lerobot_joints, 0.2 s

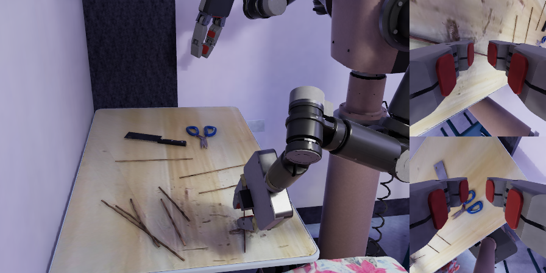R joints -23 117 -86 104 -43 -147 -157, 430 -420 260, 32 -2 -95, -67 -72 -21, 36. L joints -113 -83 88 -91 -50 105 -21, 410 251 23, 7 -67 -74, 8 -73 67, 34. Camera 632 1169 659, -13 -90 -41, -99 14 0
{"right_j1.pos": -22.8, "right_j2.pos": 117.5, "right_j3.pos": -86.1, "right_j4.pos": 103.7, "right_j5.pos": -43.3, "right_j6.pos": -147.0, "right_j7.pos": -157.0, "right_grip.pos": 34, "left_j1.pos": -112.8, "left_j2.pos": -82.8, "left_j3.pos": 87.8, "left_j4.pos": -90.5, "left_j5.pos": -50.4, "left_j6.pos": 104.5, "left_j7.pos": -21.1, "left_grip.pos": 32}

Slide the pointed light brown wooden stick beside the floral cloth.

{"right_j1.pos": -22.8, "right_j2.pos": 117.5, "right_j3.pos": -86.1, "right_j4.pos": 103.7, "right_j5.pos": -43.3, "right_j6.pos": -147.0, "right_j7.pos": -157.0, "right_grip.pos": 34, "left_j1.pos": -115.4, "left_j2.pos": -81.5, "left_j3.pos": 88.1, "left_j4.pos": -85.8, "left_j5.pos": -50.8, "left_j6.pos": 103.2, "left_j7.pos": -19.4, "left_grip.pos": 33}
